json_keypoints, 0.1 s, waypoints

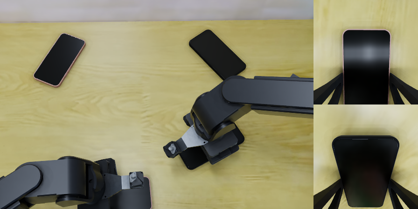R 371 -135 14, 4 -9 -100, 93 37 0, 73. L 274 86 15, -1 -35 -94, -100 2 0, 73. Camera 117 14 760, 43 -5 -90, -12 -99 0
{"right": {"points": [366.6, -124.6, 133.0, 327.7, -152.4, 13.5, 414.2, -118.4, 13.6]}, "left": {"points": [274.9, 127.7, 127.8, 227.7, 86.4, 15.4, 320.6, 84.8, 15.4]}}

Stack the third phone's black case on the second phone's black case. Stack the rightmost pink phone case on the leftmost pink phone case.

{"right": {"points": [368.3, -123.9, 149.3, 347.7, -144.6, 30.0, 396.6, -125.3, 29.8]}, "left": {"points": [276.3, 129.5, 143.3, 249.7, 87.2, 31.2, 302.2, 86.6, 31.2]}}
